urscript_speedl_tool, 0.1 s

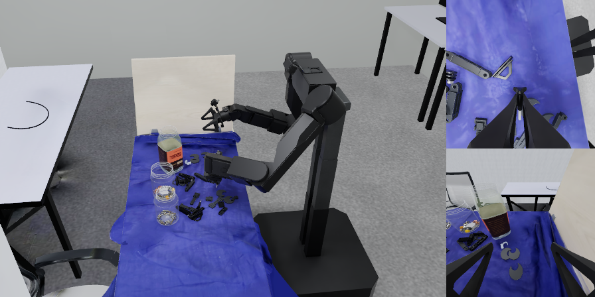R -95 1075 1797, -93 34 -11, -12 0 99, 99. L -25 1220 1510, 9 95 30, 98 -4 -19, 9. Camera 1260, 0 56 83, 100 0 0

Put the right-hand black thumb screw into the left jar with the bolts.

speedl(in_tool([0.000, 0.000, 0.000, 0.00, 0.00, 0.00]), a=5) # right
rq_move(2) # right
speedl(in_tool([0.000, 0.007, 0.000, 0.00, -0.07, -0.01]), a=5) # left
rq_move(255) # left
